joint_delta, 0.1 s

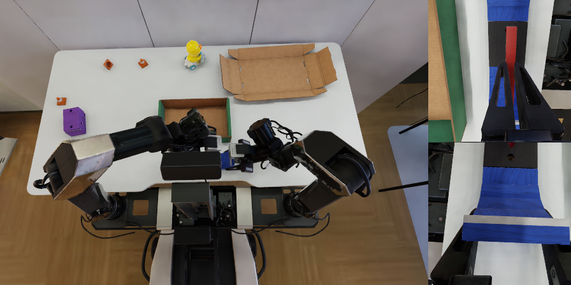R joints 37 99 -17 -26 40 -44, 147 -87 22, -4 76 -65, 100 5 1, 54. L joints -62 106 -79 44 -9 25, 145 11 97, 1 -33 -94, -100 -4 0, 8. Camera -48 -36 820, 31 0 -95, -1 -100 0

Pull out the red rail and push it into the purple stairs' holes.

R500500500500500500459 L500495503496500499492
